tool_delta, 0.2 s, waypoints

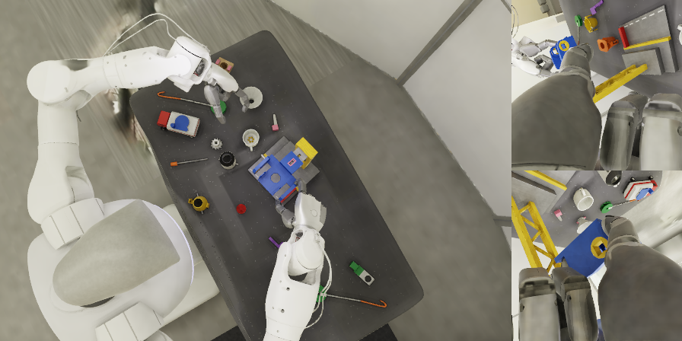R 92 1057 93, -32 88 36, -73 1 -68, 60, tips -54 -63 199, -53 -135 198, -23 -77 97, -4 -81 91, 15 -88 82. L -80 1030 337, 8 73 -68, 68 46 57, 71, tips -53 59 200, -53 144 199, -21 75 100, -1 76 94, 18 83 84. Camera 1322, 0 99 16, 100 0 0

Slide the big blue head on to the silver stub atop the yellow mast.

R501493500500499500457t500501500i500501500 L500500500500501500500t500500500i500500500
